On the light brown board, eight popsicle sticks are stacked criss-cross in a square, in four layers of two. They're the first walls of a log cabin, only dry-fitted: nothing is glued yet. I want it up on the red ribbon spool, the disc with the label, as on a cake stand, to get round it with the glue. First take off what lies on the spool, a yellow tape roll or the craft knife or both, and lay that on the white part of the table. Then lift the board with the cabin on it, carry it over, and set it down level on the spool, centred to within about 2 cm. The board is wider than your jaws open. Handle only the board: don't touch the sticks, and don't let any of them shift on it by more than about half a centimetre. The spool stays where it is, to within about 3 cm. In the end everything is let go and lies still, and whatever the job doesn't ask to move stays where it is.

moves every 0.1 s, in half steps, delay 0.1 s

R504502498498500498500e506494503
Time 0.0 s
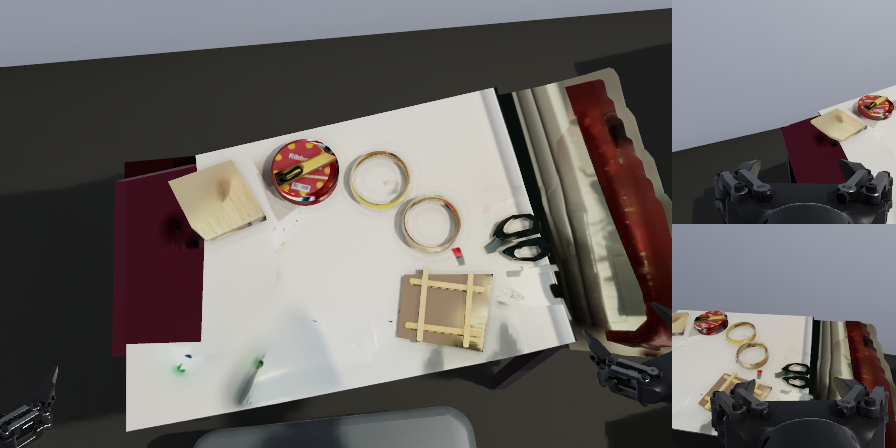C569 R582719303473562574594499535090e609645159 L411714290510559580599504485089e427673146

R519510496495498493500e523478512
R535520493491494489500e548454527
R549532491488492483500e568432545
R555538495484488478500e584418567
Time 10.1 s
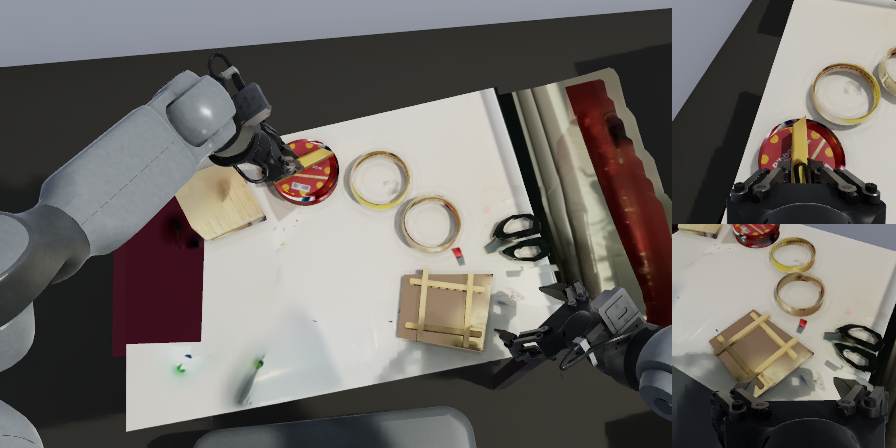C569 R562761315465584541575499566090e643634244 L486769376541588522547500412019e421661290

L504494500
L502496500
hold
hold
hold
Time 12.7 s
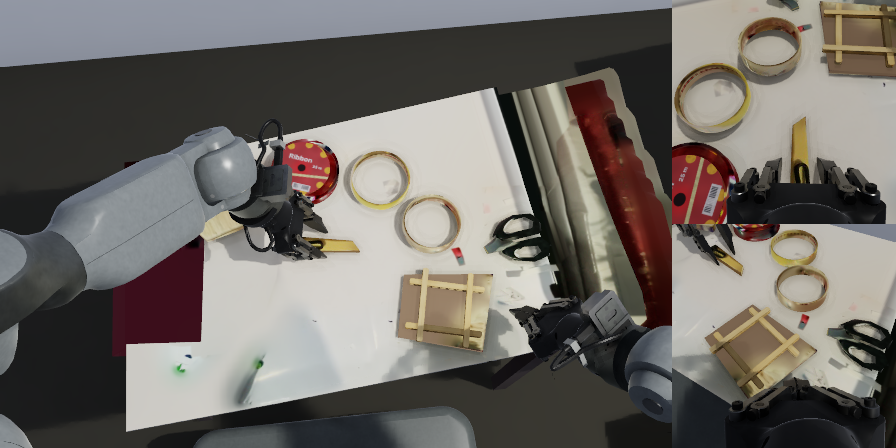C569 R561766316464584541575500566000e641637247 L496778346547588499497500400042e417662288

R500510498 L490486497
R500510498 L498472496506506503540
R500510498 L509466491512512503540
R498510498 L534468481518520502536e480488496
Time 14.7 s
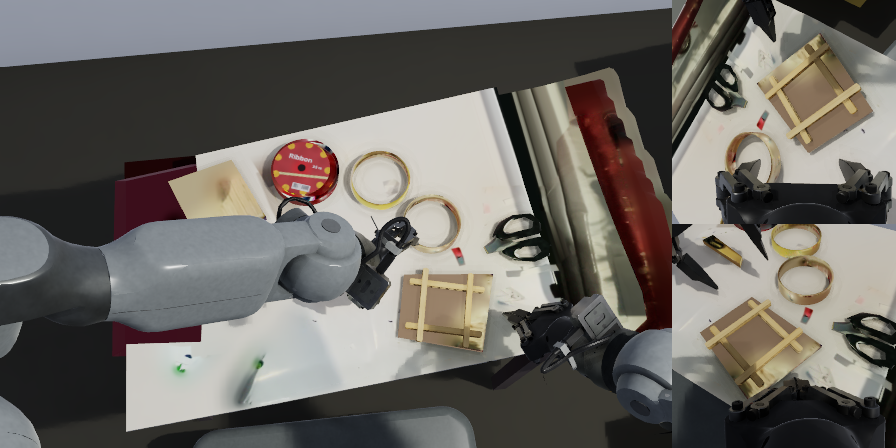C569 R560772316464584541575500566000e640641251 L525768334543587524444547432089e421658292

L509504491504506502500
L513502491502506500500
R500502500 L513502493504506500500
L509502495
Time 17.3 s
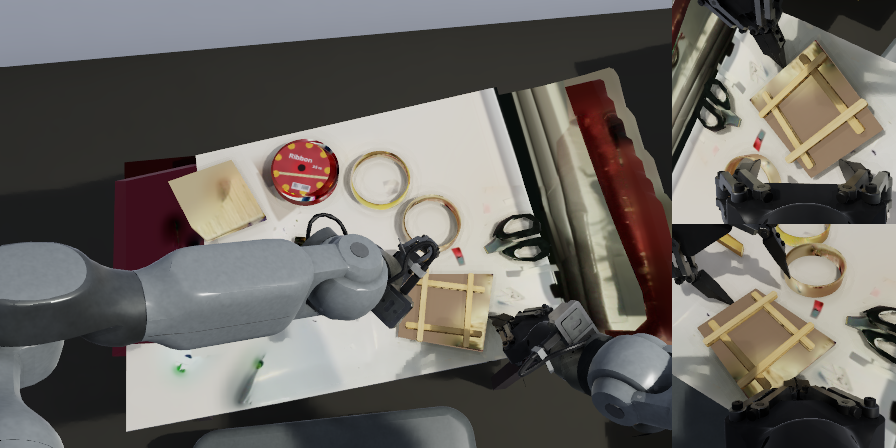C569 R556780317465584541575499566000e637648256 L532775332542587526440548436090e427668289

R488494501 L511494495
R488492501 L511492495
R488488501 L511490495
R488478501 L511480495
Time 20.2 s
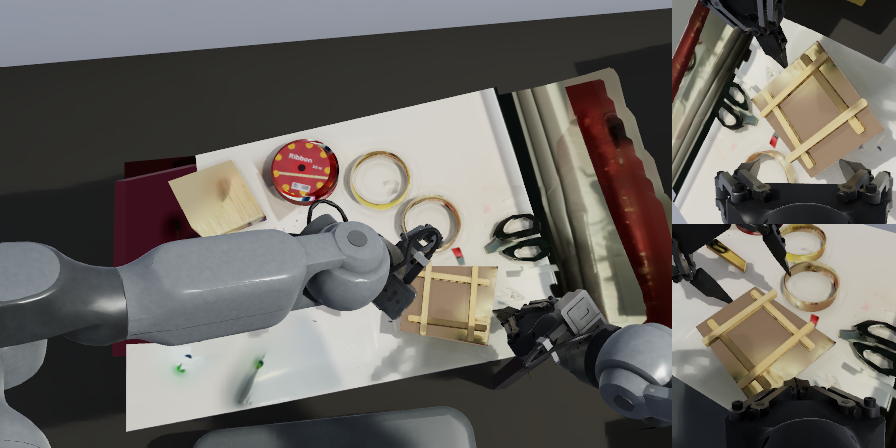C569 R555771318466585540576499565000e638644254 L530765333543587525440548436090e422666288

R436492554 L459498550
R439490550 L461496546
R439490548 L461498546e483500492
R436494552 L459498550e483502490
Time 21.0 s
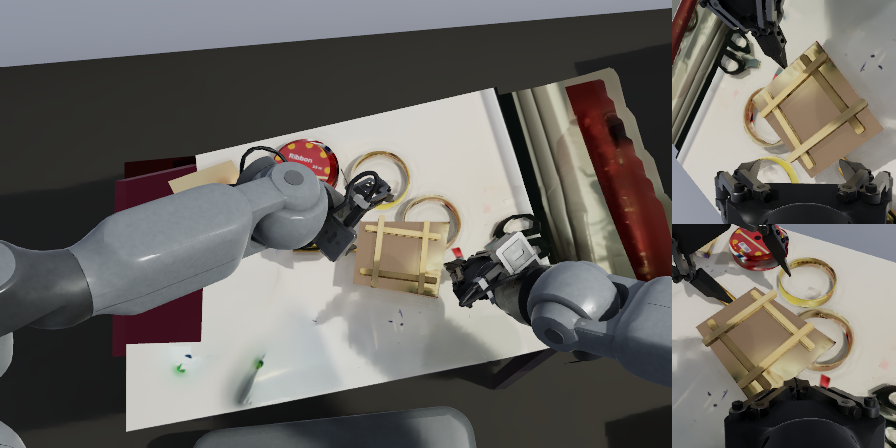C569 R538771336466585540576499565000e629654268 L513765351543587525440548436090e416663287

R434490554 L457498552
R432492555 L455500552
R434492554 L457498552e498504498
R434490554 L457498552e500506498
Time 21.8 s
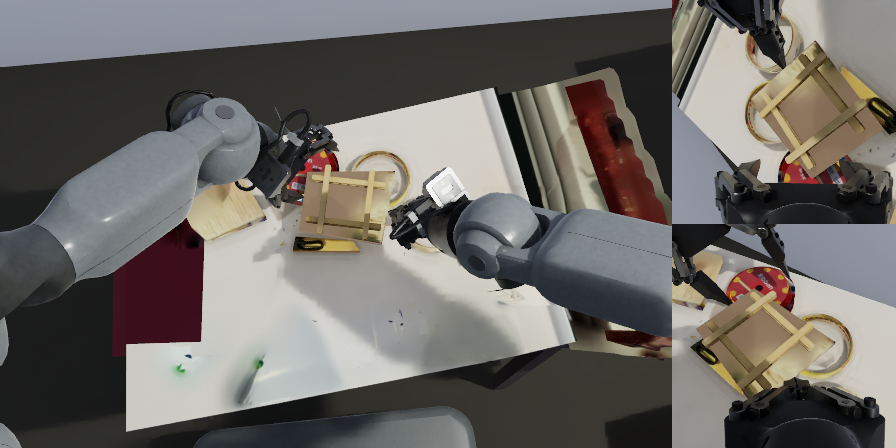C569 R517770358466585541576499565000e612661286 L492766372543587525440548436090e416662288

R437494550 L459498552
R443496543 L465500545
R450498535e456492536 L474504536
R457500526e460488534 L481504528
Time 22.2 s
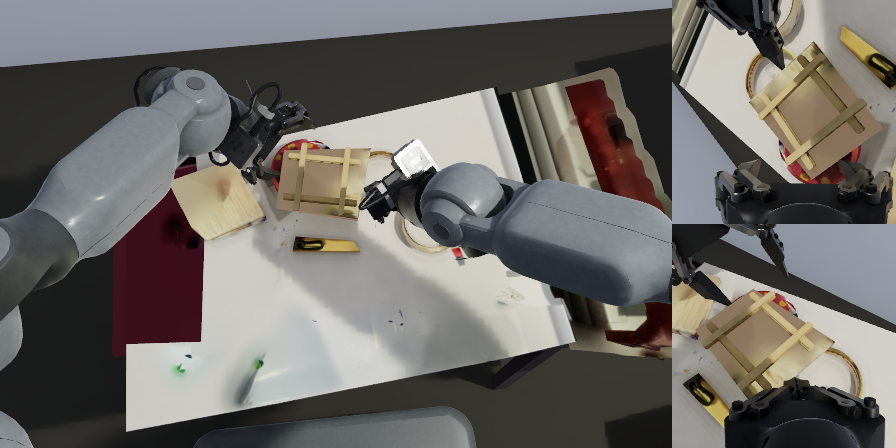C569 R510771366466585541576499565000e604663291 L485766380543587525440548436090e419661289

R464498522 L488504523
R470498517 L492502519
R477498508 L499502510
R479500504 L503504506
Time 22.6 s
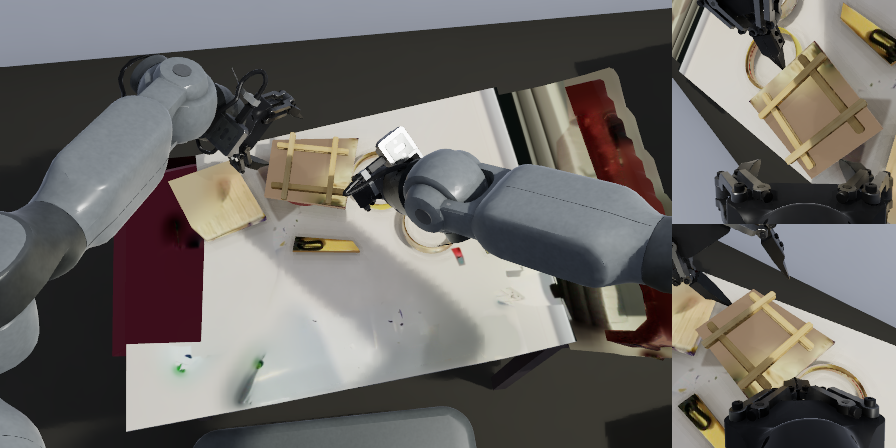C569 R505771370466584541576499566000e598661296 L480767385542587525441548435090e422661291

R481504504e482490514 L504508504
R481506504e480488516 L504508504
R481504506 L504508504
R481502506 L504508504
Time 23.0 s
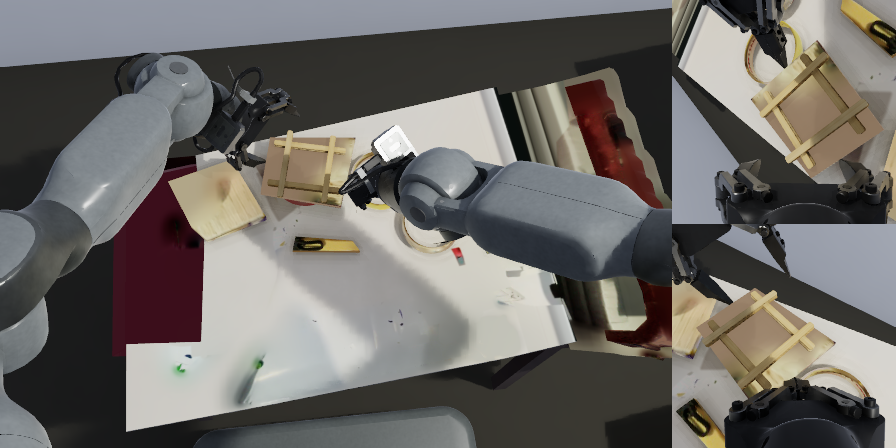C569 R504773372466585541576499566000e596661298 L479768387542587526441548435090e424662291

R481500504 L504508500
R484502500 L506508499
R486504499 L510508497
R488502497e493492507 L513506495
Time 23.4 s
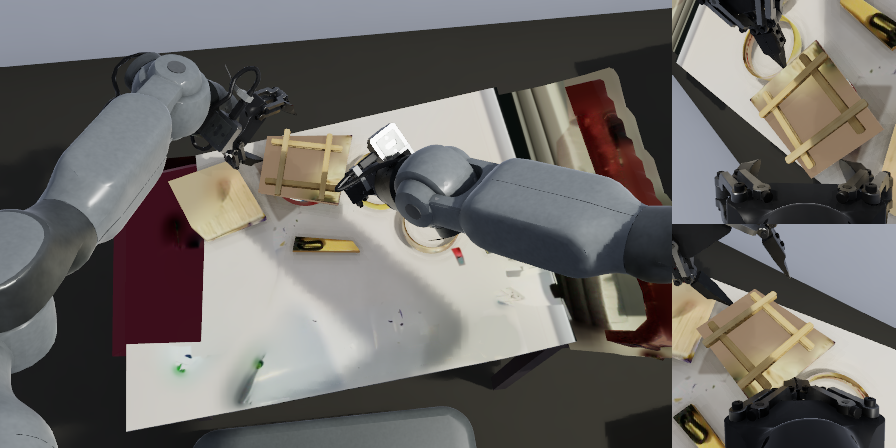C569 R503774373466584541576499566000e594661298 L478769387542587526441548435090e425663291

R488500497e493490507 L511504495
R488496499 L511500495
R488496499 L511500495
R488496499 L510500497
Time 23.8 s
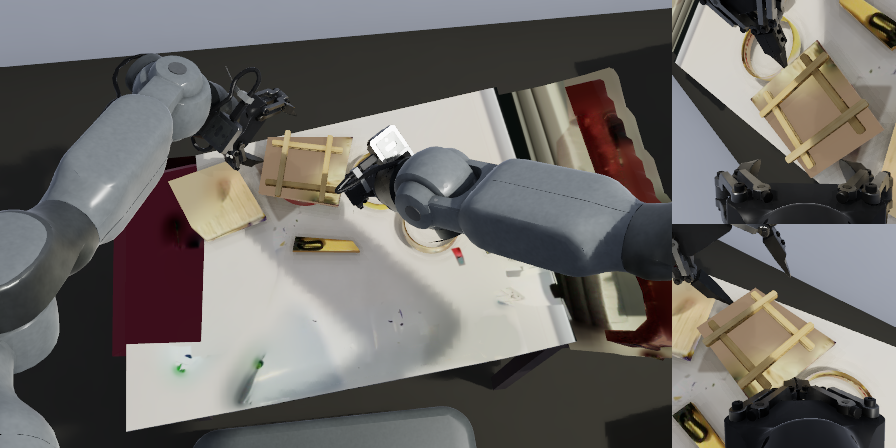C569 R503774372466585541575499566000e594660299 L478769387542587526441548435090e426663291

R490496499 L512500497
R490496501 L512500497
R490496499 L512500497
R490496499 L510500497
R490496499 L512500497
R490496499 L512500497
R490496499 L512500497
R490496499 L512500497
R494496499 L508500497
R496498500 L506500499
R498498500 L502500500
R502498498 L502500502
R506500499 L500500502
R508500497 L496500502
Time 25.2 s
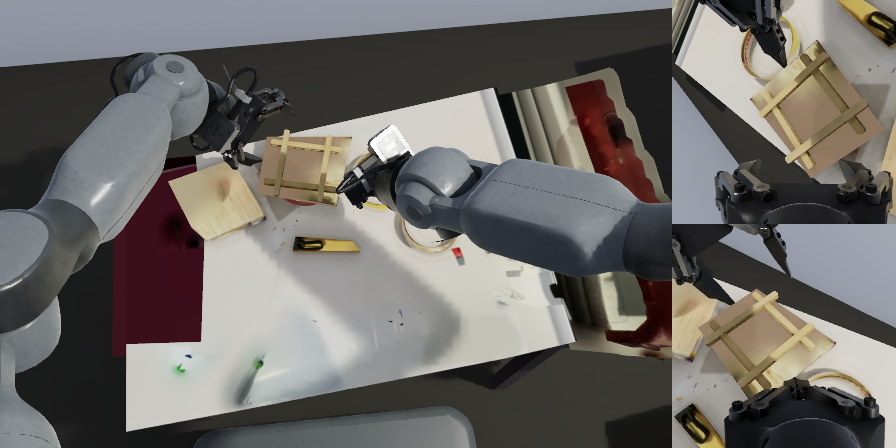C569 R503774372465584541575500566000e594659299 L478769387543587525440548436090e426663291

R519490496 L488490503
R526480497e524472500 L478478504
R538458498500500498540e534456497 L465454509
R550442499500500496540 L455440509
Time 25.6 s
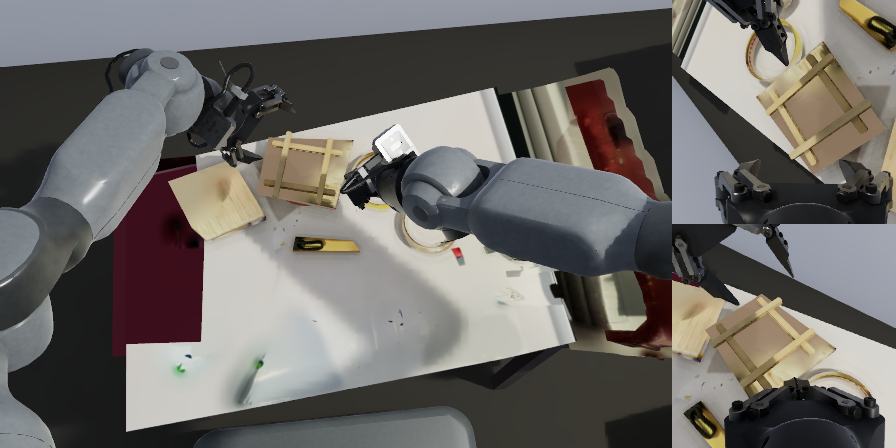C569 R503770371463584540574501567004e597657298 L477766387544586525440549436090e424661291

R556430502500502496540 L454426513
R554424501500504498532 L459422512
R546436503500504498519 L465434511
R540452504500502498509 L469452507
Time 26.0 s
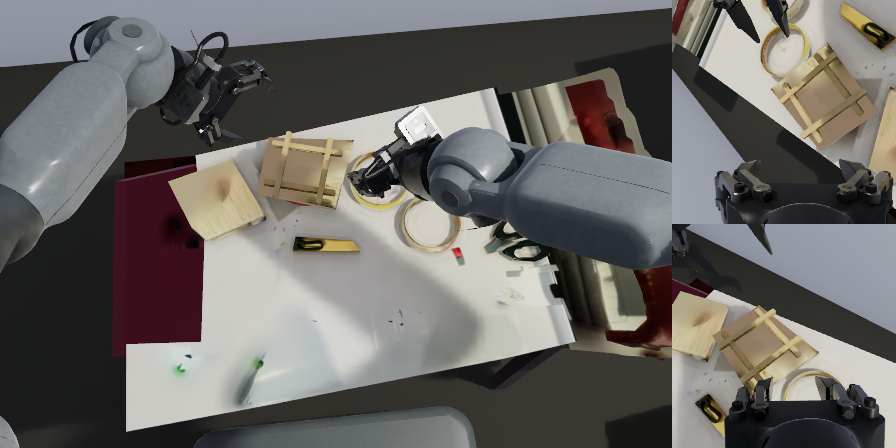C569 R510754369463584540574501567058e606647296 L470749389544586525441549436090e414654290

R530480503e514470497 L478480504
R522498504e504478502 L483496504
R520508502 L484504502
R516506502 L484504502
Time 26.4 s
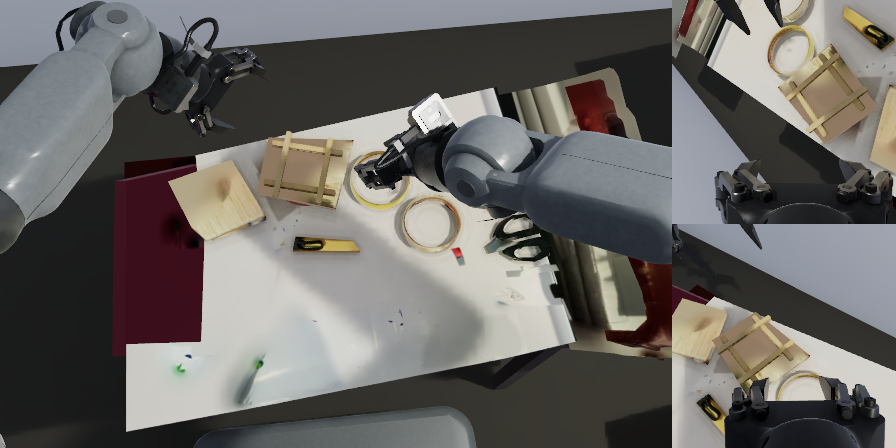C569 R512751370462583540574501567059e608643295 L470746389545586525440549437090e412651290

R516506502 L484504502
R516508500 L484504502
R514506499 L486502503
R510504501 L488502501
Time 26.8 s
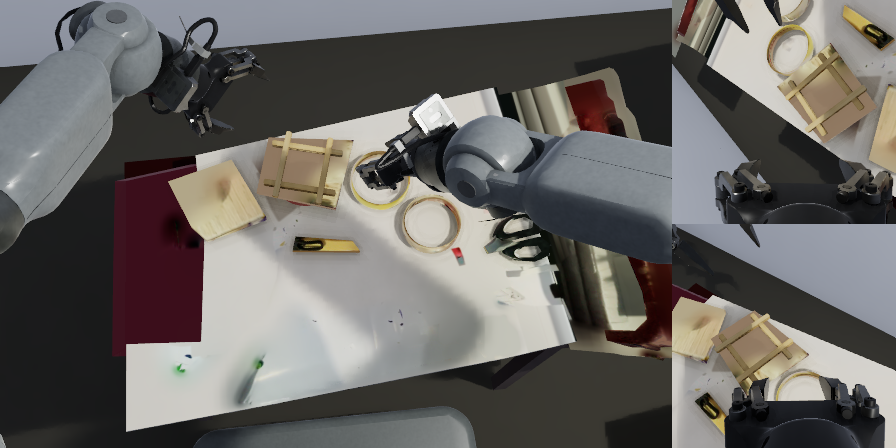C569 R513751370463584540574501567059e609643295 L469747389544586525441549436090e412651290

R506502501 L494502501
hold
hold
hold
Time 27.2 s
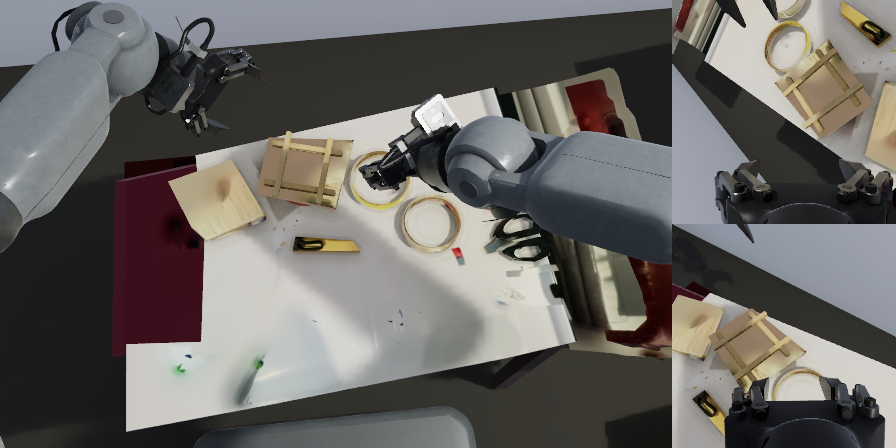C569 R514751370464584540575500567059e609643295 L468747389543587525441548436090e412651290

hold
hold
hold
hold
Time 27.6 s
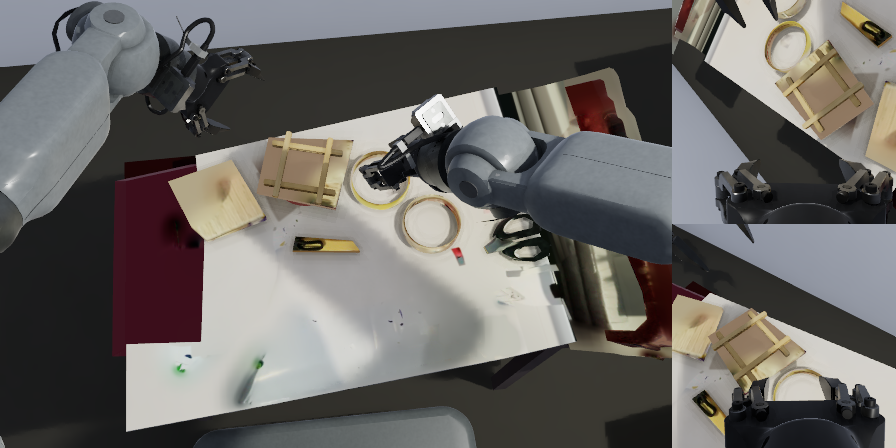C569 R514751370464584540575500567059e609643295 L468747389543587525441548436090e412651290

hold
hold
hold
hold
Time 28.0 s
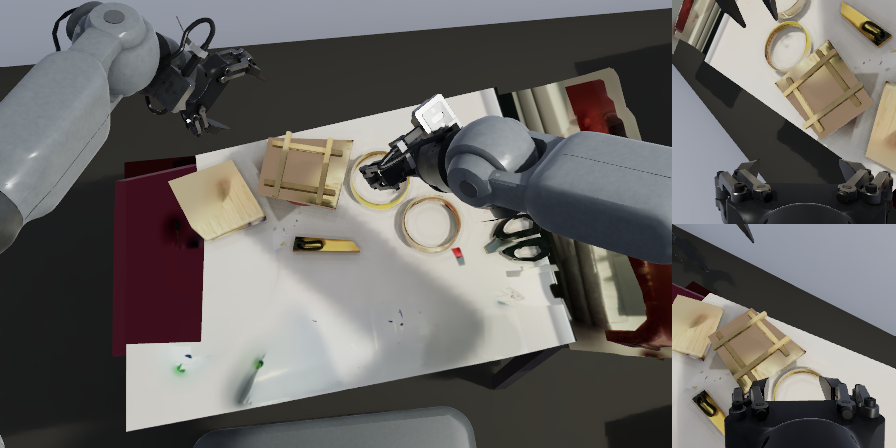C569 R514751370464584540575500567059e609643295 L468747389543587525441548436090e412651290

hold
hold
hold
hold
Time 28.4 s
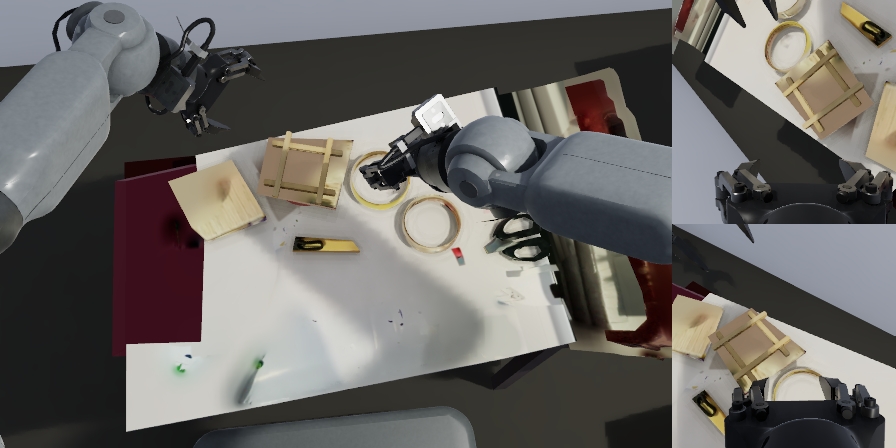C569 R514751370464584540575500567059e609643295 L468747389543587525441548436090e412651290

done
